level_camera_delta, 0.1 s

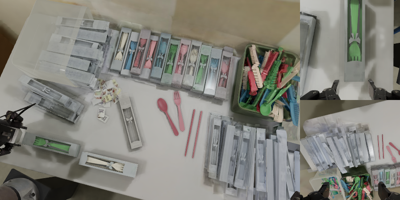R 310 456 -79, 18 90 41, -89 -3 46, 87. L -454 789 90, 0 100 0, -22 0 -97, 55. Camera 856, 0 96 27, 100 0 0

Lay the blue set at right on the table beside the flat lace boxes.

R500500500 L557457511500490500500
